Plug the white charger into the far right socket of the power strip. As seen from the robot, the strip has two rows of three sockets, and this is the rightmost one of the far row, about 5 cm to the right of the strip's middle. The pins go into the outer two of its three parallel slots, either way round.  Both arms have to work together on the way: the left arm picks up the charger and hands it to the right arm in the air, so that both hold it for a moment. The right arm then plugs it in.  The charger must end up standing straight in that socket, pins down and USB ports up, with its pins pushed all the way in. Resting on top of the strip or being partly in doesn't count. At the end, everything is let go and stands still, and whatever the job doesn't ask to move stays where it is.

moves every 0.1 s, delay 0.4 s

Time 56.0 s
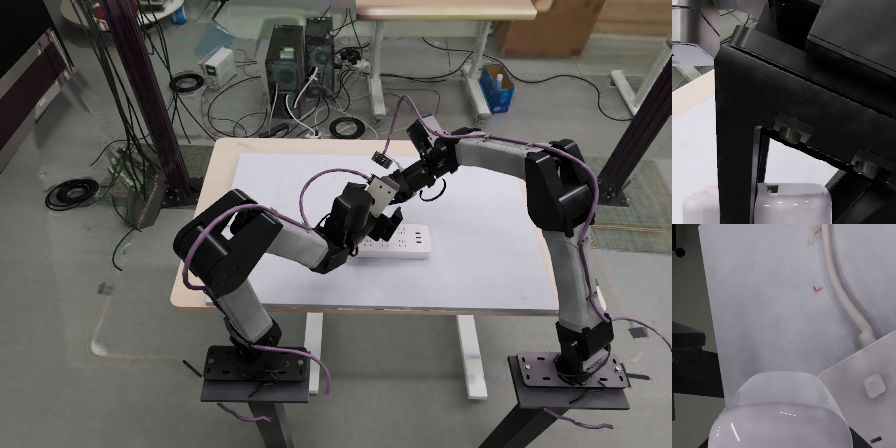C549 R523689429418553478526569568029 L528678426548525584581524447085

R519498498515489492490 L443527473487493512500
R525499501524485487490 L448537482485493514500
R530501501530481483490 L452543487484494515500
R532504499532479482490 L461544490484496515500
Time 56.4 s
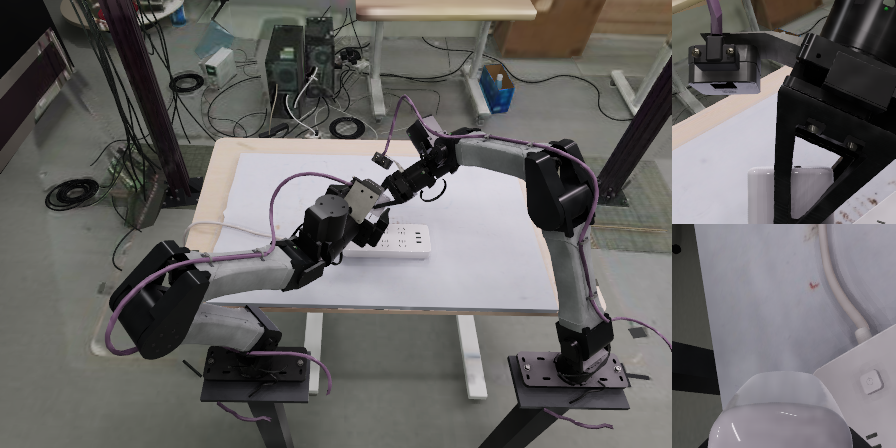C549 R524690429420556478526566570029 L517665412551516584582522446085

R531503497532479481490 L469544491484498514500
R527499497530480484490 L477540492485499512500
R524497496528481486490 L481534493487499509500
R518498495523483488490 L486529495489498508500
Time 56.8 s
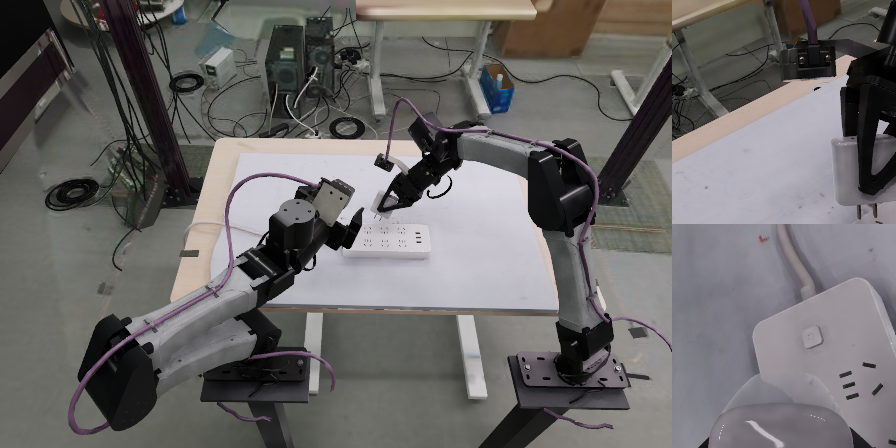C549 R531695431433573484525543587029 L504662408547517587584523451085

R513500496520485490490 L487526496490498506500
R509501498517488493490 L489524497491497506500
R506500499514490496490 L489522498491497505500
R503496499511492499490 L490522499492497505500
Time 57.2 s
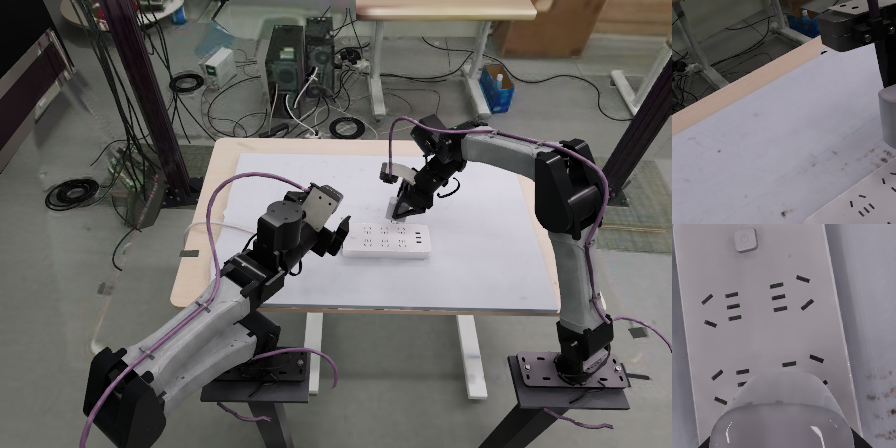C549 R539699431449586495516515597029 L500665406546523586582525449085

R499492500508493501490 L490521499492496505500
R497488499506494502490 L490521499492496505500
R496486498505495503490 L490521499492496505500
R496486496503496503490 L489521500492495505500
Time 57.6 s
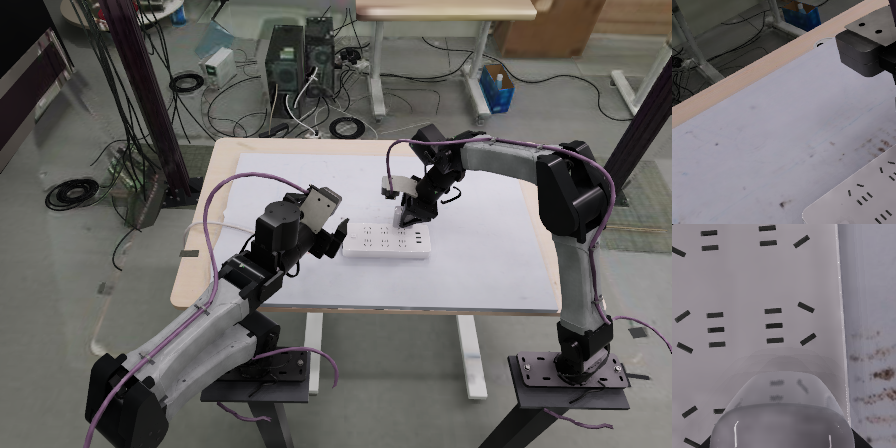C549 R543705431458591501510503599029 L500666406547525585581525447085

R497486494502496503490 L489520500492495504500
R496484494502496503490 L489520500492495504500
R496484494502496503490 L489520500492495504500
R497484494501496503490 L489520500492495504500
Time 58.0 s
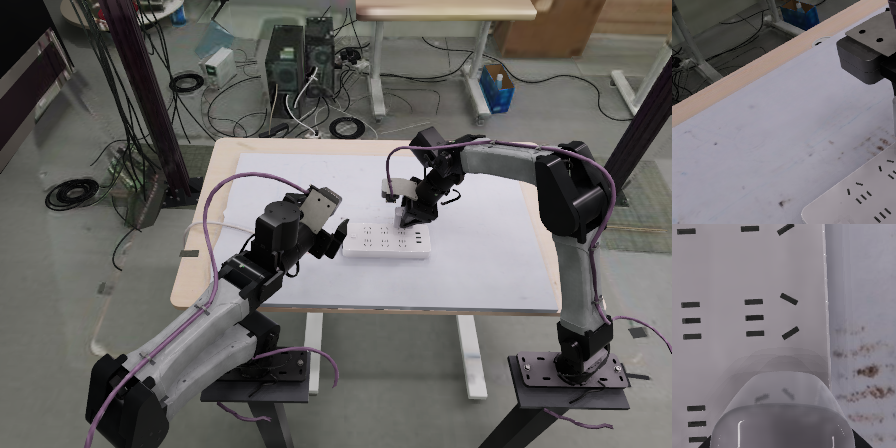C549 R543706432459591504508499600029 L499666406547525585581525447085

R497484493501496503490 L489520500492495504500
R497484493501496503490 L490519500493496504500
R497484493501496503490 L491518500493496504500
R497484493501496503490 L491517500493496504500
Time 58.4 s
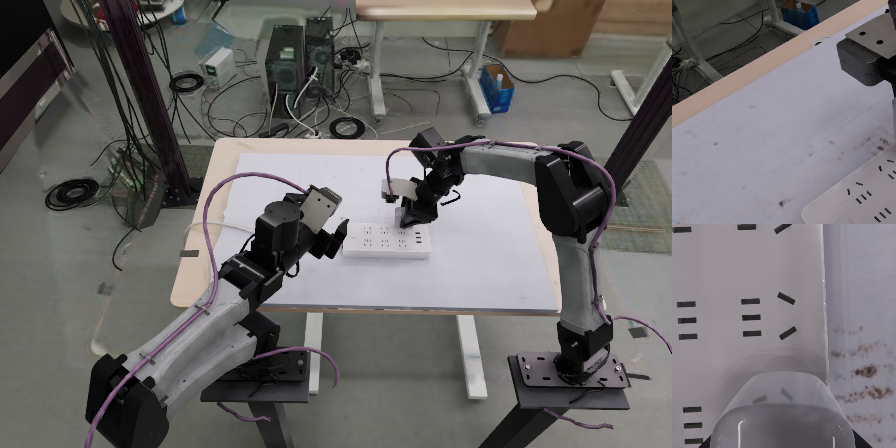C549 R543706432459591505508498600029 L499667406547525584581525447085

R497484493501496503490 L492517499493496504500
R497486493501496503490 L492516500494496503500
R498491493499497502490 L492516500494496503500
R499498494498498501490 L492515500494496503500
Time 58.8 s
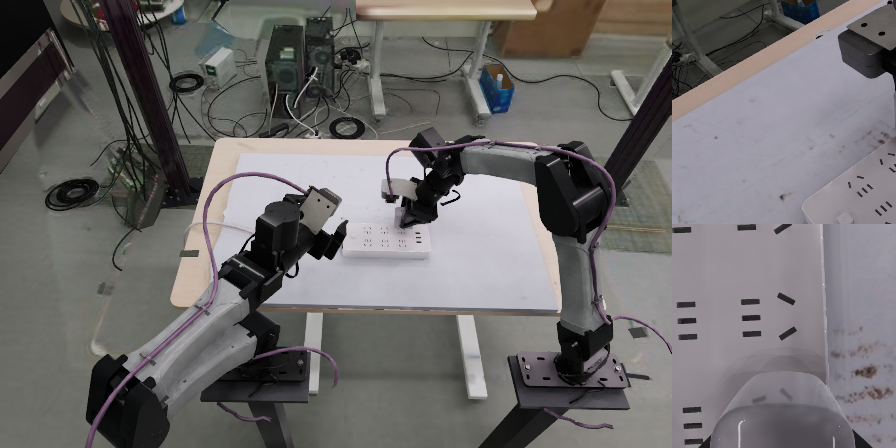C549 R543706432459591505508498600029 L499667406547526584581525447085

R500502494497499500490 L492515500494496503500
R499502495497499501490 L492515500494496503500
R499502495497499501490 L492515500494496503500
R499502495497499501490 L492515500494496503500
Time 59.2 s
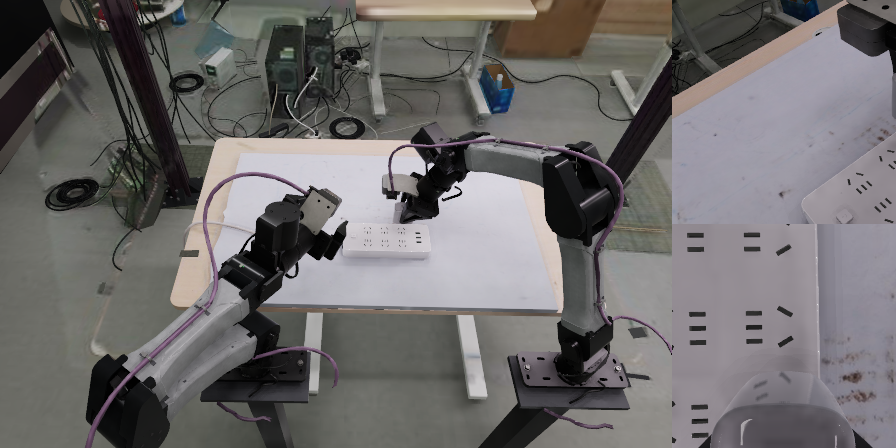C549 R542702432457590507506495600029 L499668406547527584581525447085

R499502495 L492515500494496503500
R500502495 L492514500495497503500
R500502496 L494511500496497502500
R500502496 L496507500497498501500
R500503497 L497505500
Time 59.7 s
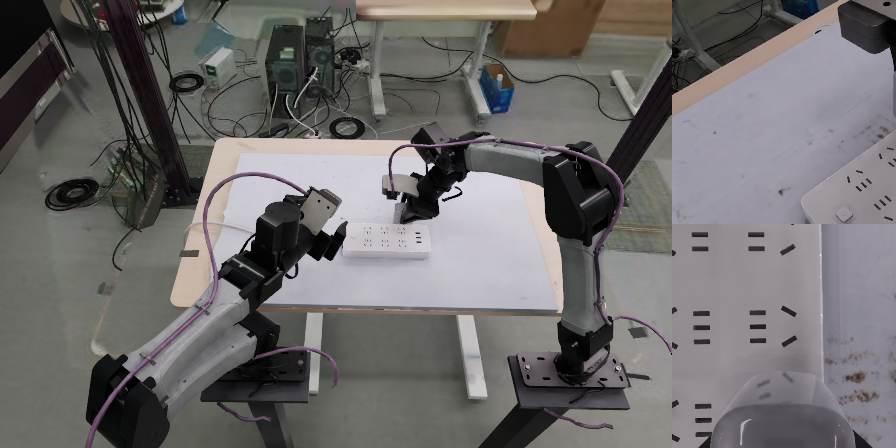C549 R542702432456590507505495600029 L499669406546529584581525447085

R500502497 L498504500
R500502497 L498503500
R500503497 L498503501
R500503497 L498502501
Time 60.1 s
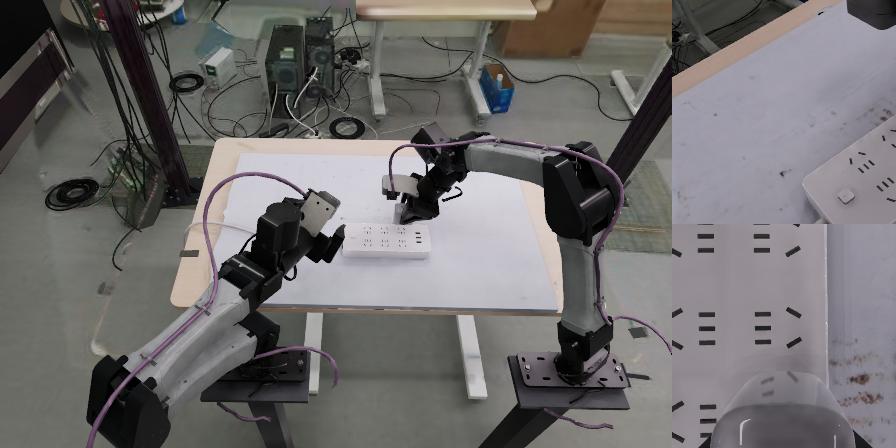C549 R542702431456590506505496600029 L498671405544532584582525448085

R500505497497500499490 L498502501
R501508496497500499490 L499502500
R501508496497500499490 L499502500
R501511496496499499490 L499502500
R501512497496499499490 L500502500
R501513496496499498490 L500502500
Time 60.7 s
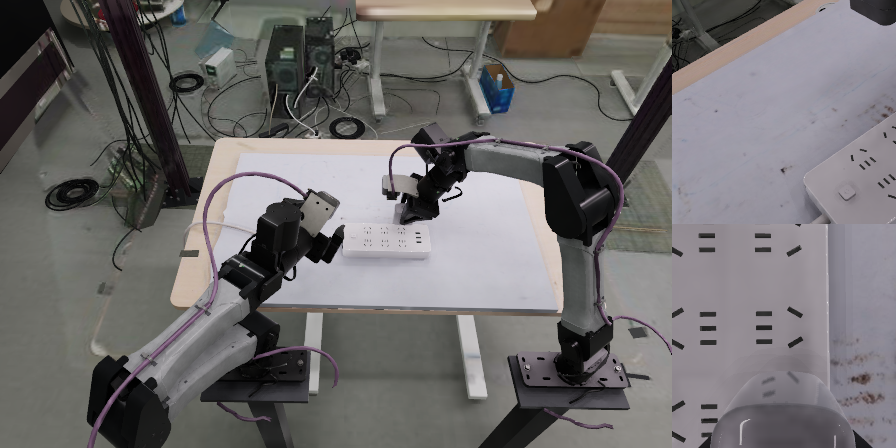C549 R542702431456590505505496600029 L497671406544532584582525448085

R501515496495500498490 L499502500
R501515497495500498490 L499502501
R500514497496500498490 L499502500
R500514497496500498490 L499502500
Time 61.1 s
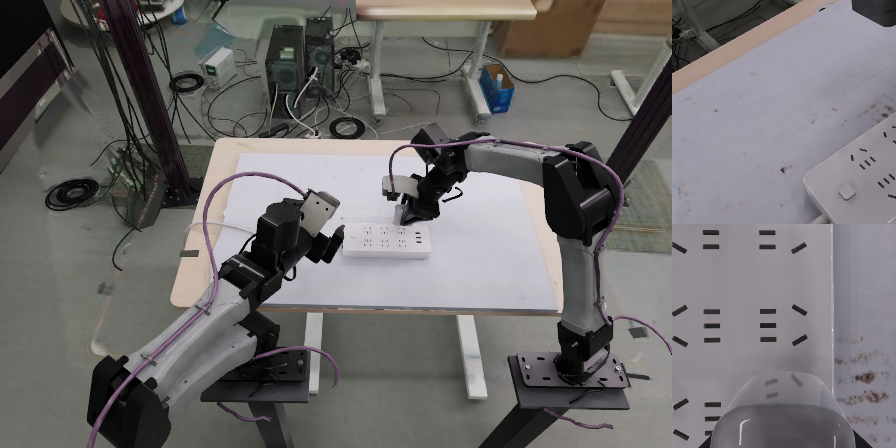C549 R542702431456590505504497600029 L497671406544532584582525448085

R500514497496500498490 L499502500
R500514498496500498490 L499502500
R500514498496500498490 L500502500
R500514498496500498490 L499502500
R500514498496500498490 L499502500
R500514498496500499490 L499502500
R500512498496500499490 L499502500
R500506499 L499502500
R499502500 L499502500
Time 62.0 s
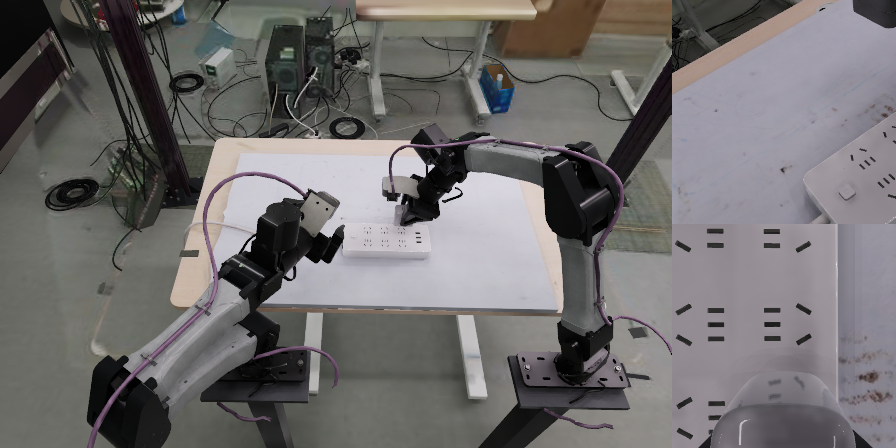C549 R542703430457590504504497600029 L497671406544532584582525448085

L500502500
R499502501 L500502500
L499502500
L499502500
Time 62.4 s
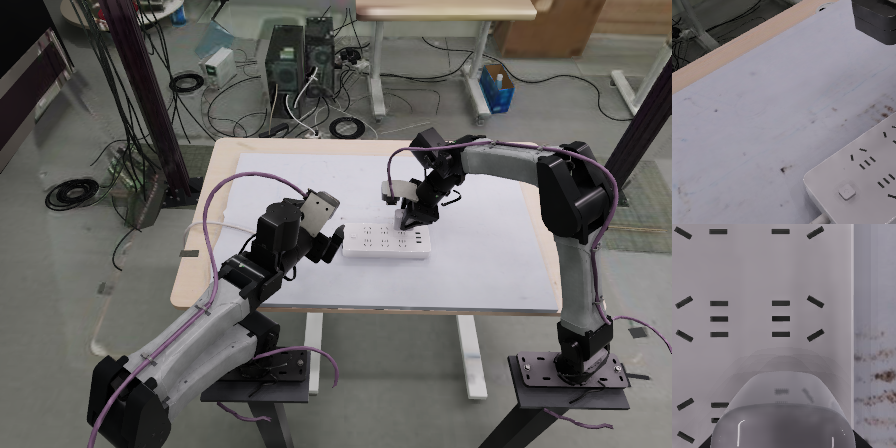C549 R542705430458591502504500600029 L497671406544532584582525448085

L499502500
R499502501 L499502500
L500502500
hold
R499498502
R500498502 L499502500
R500498502 L499502500
R500499502
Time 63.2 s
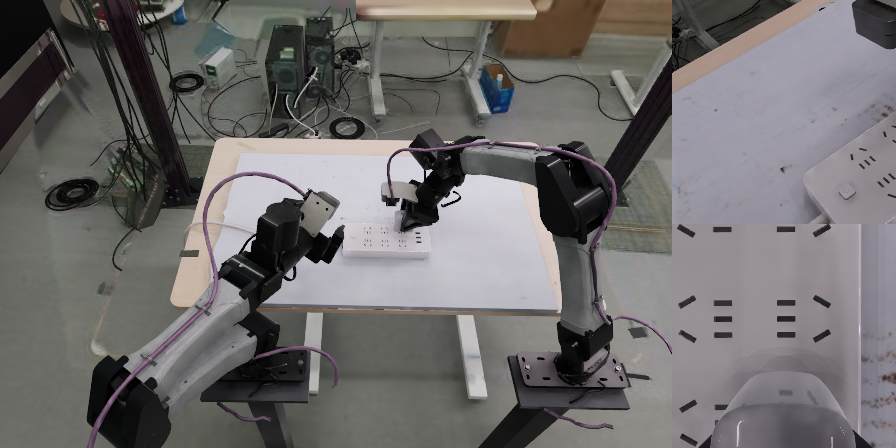C549 R542706429458591501504501600029 L497671406544532584582525448085

R500499502
R500496503501500501490
R500493503502500501490
R499490504503500501490
R499488504503501502490
R500490504503501501490
R500493504
R500495504502501501490
R500497503
R500498503501501500490
R500499503
R500499503
R500499503
R500499503
R500499503
R500499503
R500499503
R500499503
R500499503
R500499503
R500499503
R500499503
R500499502
R500499502
R500499502
R501499502
R501499502
R501499502
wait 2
R500501500
R500502500500500500490
R501504499499500499490
R502507499
R502509498498500498490
R502510498497500498490
R502510498497500498490
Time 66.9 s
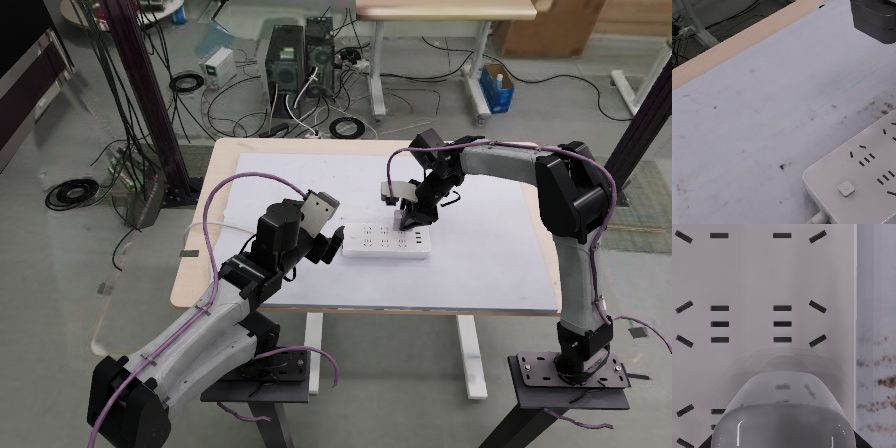C549 R542706430457590501504500600029 L497671405544532584582524448085

R502509498
R502507498
R502506498
R501506499
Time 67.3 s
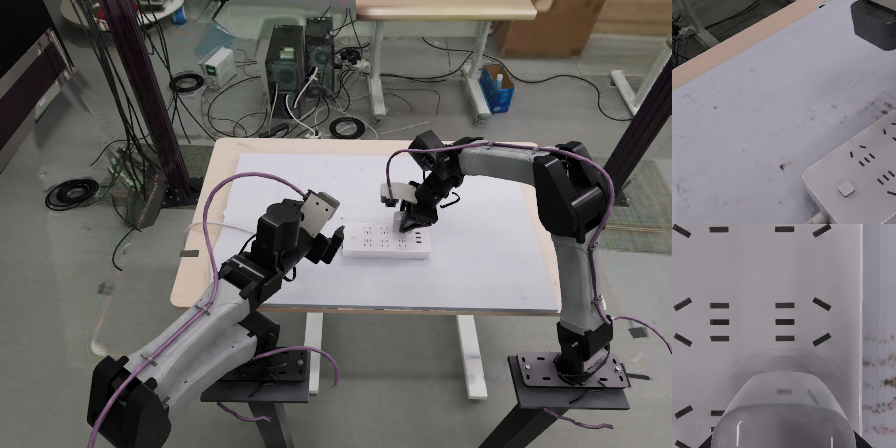C549 R542708430458591500504502600029 L497671405544532584582524448085

R499507499500500500490
R499507500
R499506501500500501490
R499507501
R498508502501500502490
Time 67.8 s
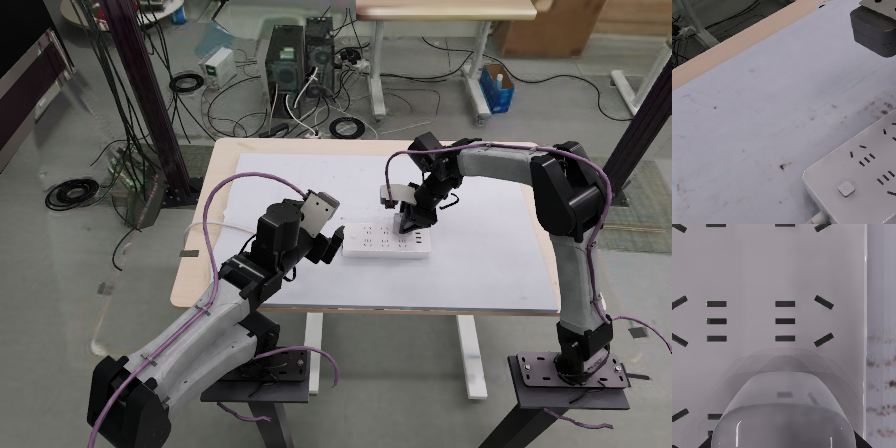C549 R542709430459591500504502600029 L497671405544532584582524448085

R497509502
R497509502
R497510501
R497511501
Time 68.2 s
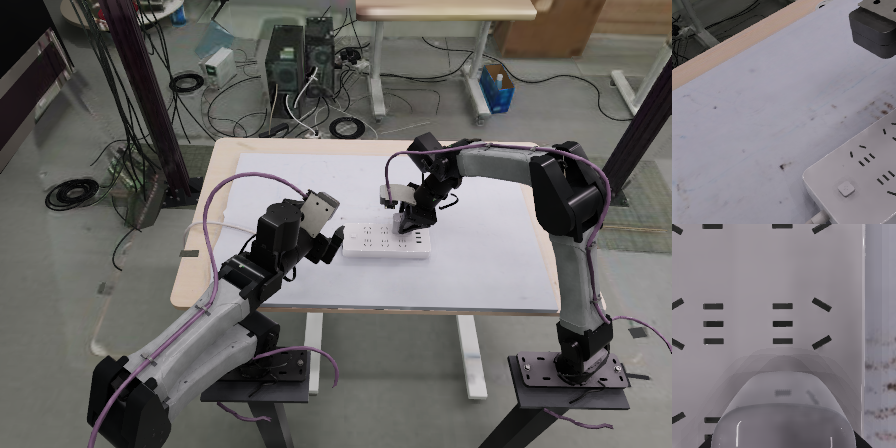C549 R542709430458591500504502600029 L497671405544532584582524448085

R499512500
R501513498499500500490
R503513497
R503512497500500499490
